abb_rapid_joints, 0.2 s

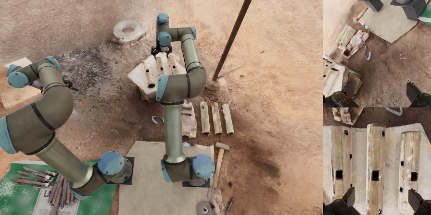R joints 97 -42 44 -92 -88 -8, 784 8 376, -1 4 -100, -26 96 4, 87. L joints 129 -69 86 -75 -124 16, 390 531 414, 0 -70 -71, -56 59 -58, 88. Camera -175 -24 1287, 50 1 -87, 3 -100 1
T_ROB_R: MoveAbsJ [96.8,-42.0,44.2,-92.5,-88.2,-7.5], vmax, fine, tool0;
T_ROB_R: g_MoveTo 87.0;
T_ROB_L: MoveAbsJ [129.3,-68.9,86.0,-75.3,-123.5,15.8], vmax, fine, tool0;
T_ROB_L: g_MoveTo 87.5;

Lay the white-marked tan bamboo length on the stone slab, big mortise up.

T_ROB_R: MoveAbsJ [96.9,-44.1,43.3,-89.7,-88.2,-7.4], vmax, fine, tool0;
T_ROB_R: g_MoveTo 87.6;
T_ROB_L: g_MoveTo 87.6;
